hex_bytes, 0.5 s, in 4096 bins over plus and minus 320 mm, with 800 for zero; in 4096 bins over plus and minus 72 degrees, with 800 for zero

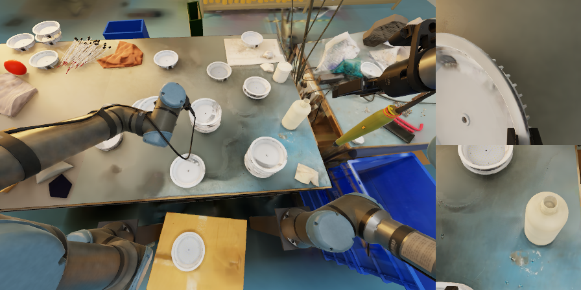R 401 340 334, -6 87 48, 99 2 10, 87. L -233 620 429, -36 87 34, 56 49 -67, 10. Camera 766, 4 91 42, 100 -4 0

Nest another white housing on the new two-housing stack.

80080080080080080001B7CC6A091484F7AD75DFFF
